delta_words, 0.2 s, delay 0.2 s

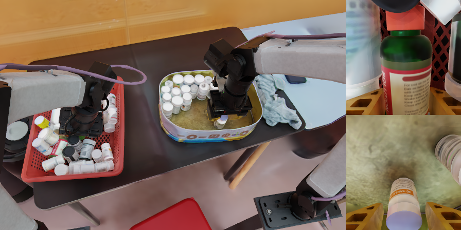R 193 589 365, 1 100 -1, 99 -1 12, 42. L -209 608 311, -35 93 12, 94 34 10, 39. Camera 640, 7 85 52, 100 -8 0

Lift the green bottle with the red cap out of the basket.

R left 1 up 29 away 1 tipaway 0 open 1 L right 0 tipaway 0 close 14
